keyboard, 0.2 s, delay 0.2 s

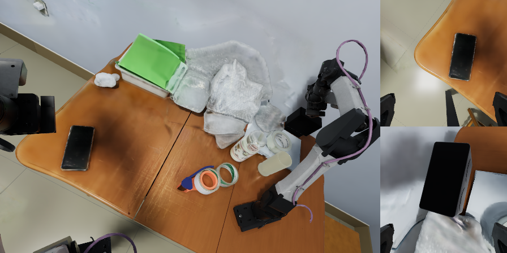R 739 501 534, 59 79 15, -15 29 -95, 90. L -215 416 216, -11 90 43, 97 0 25, 90. Camera 711, 27 81 52, 95 -32 0

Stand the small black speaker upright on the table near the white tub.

R> d13 f11 w10 e2
